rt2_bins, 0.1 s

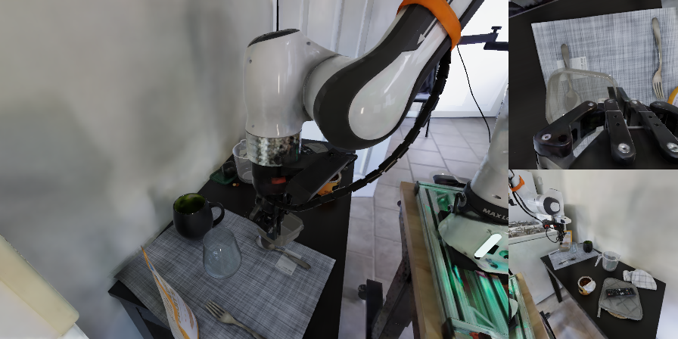R 423 248 156, -3 7 -100, 31 95 6, 3. Camera 315 571 530, 34 -76 -55, -92 -38 -4

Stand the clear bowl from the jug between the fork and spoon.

0 127 136 119 122 127 131 254
